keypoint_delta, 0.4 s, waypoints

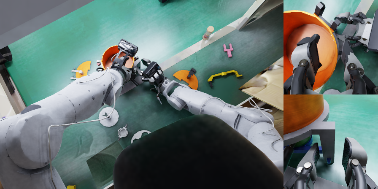R -10 977 338, -75 11 66, 66 0 75, 40. L -47 857 290, 30 77 57, 87 2 -48, 34. Camera 1037, 0 98 19, 100 0 0

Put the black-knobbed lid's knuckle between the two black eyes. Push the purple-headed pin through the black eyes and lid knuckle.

R499499500497498496503498503 L501501498505500498497500502
